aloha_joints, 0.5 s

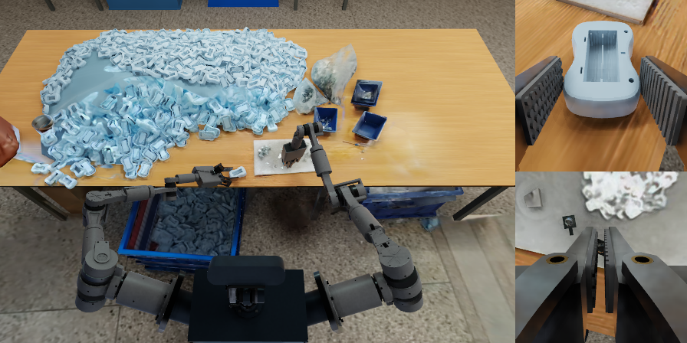R joints -32 95 100 -47 8 91 -5, 643 -165 46, 15 5 -99, 32 -95 0, 4. L joints 30 64 -3 -72 -30 -3 -45, 599 103 29, 41 -74 -54, -87 -48 0, 51. Camera -155 -27 1306, 52 1 -86, 1 -100 0
[0.528, 1.111, -0.047, -1.265, -0.527, -0.059, -0.786, 0.63, -0.564, 1.662, 1.748, -0.820, 0.142, 1.587, -0.081, 0.05]

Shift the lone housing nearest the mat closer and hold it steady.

[0.501, 1.123, -0.003, -1.236, -0.536, -0.098, -0.795, 0.57, -0.586, 1.661, 1.745, -0.844, 0.147, 1.589, -0.083, 0.00]
